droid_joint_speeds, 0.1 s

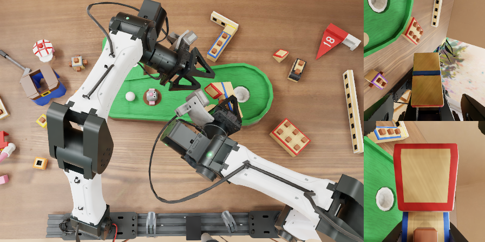R joints 57 88 55 -36 69 1, 292 -89 185, 85 -40 -34, 11 -50 86, 31. L joints -20 119 107 -75 62 -17, 339 -26 216, -27 -84 -46, 8 -50 86, 61. Camera 32 22 907, 28 1 -96, -1 -100 -1

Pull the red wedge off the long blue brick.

[0.00, -0.01, 0.00, 0.00, 0.00, 0.00, 0.81, -0.08, -0.09, -0.20, 0.30, -0.04, -0.18, 0.40]
